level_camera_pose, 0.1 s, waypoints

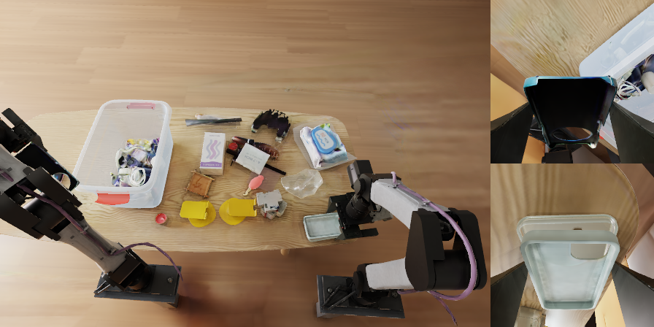R 283 848 314, 0 100 -1, 15 -1 -99, 87. L -546 592 393, -15 93 32, 65 -15 75, 77. Camera 865, 0 84 54, 100 0 0
R571712329500600499515499401087 L363648348485593532565485575077

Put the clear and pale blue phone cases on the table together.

R571706331500600498515498401087 L377644352491592539558473577066
